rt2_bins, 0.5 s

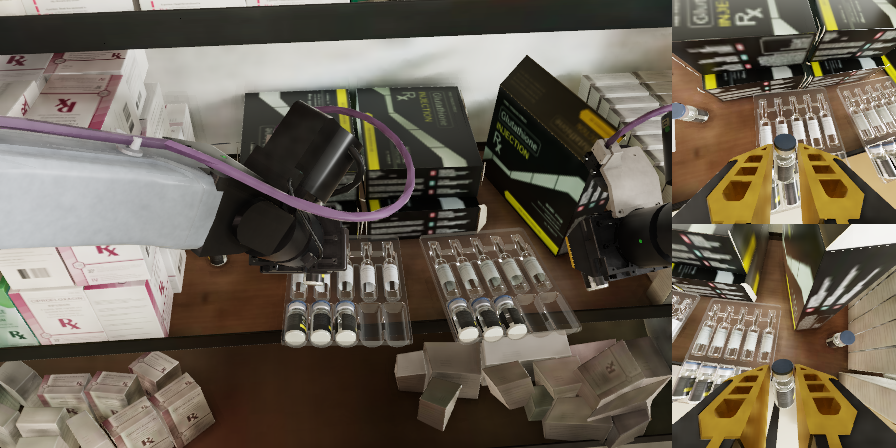R 321 -314 102, 61 9 -79, 16 -99 1, 20. L 348 -4 100, 57 -23 -79, -21 -97 13, 20. Camera -86 6 569, 70 -6 -71, -8 -100 0

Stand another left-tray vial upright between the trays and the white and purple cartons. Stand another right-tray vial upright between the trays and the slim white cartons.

0 139 120 124 142 79 141 234 147 165 117 126 78 131 234
